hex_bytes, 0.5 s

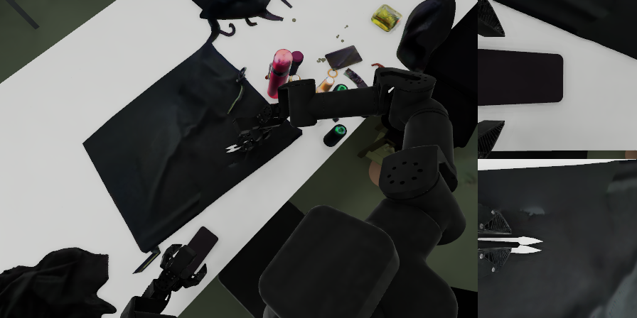R 8 952 313, -45 87 -19, -39 1 92, 19. L -158 963 -87, 25 91 34, 80 0 -59, 100. Camera 994, 0 97 26, 100 0 0

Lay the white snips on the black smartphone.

9F661485B85380A753FFF6E07E44FA8018137FA12C
